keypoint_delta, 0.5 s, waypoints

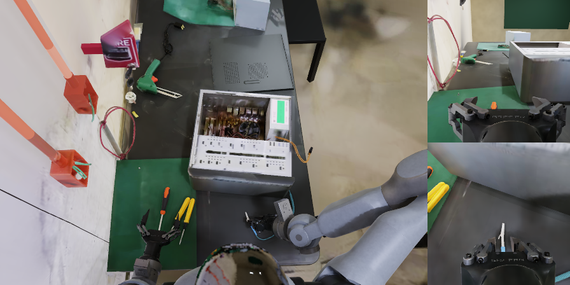R 128 1202 271, -40 86 31, 88 26 39, 28. L -185 1120 284, 15 27 95, 99 -1 -15, 102. Camera 1236, -1 90 44, 100 1 0

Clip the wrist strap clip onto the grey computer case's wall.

R501522463486465553494467554
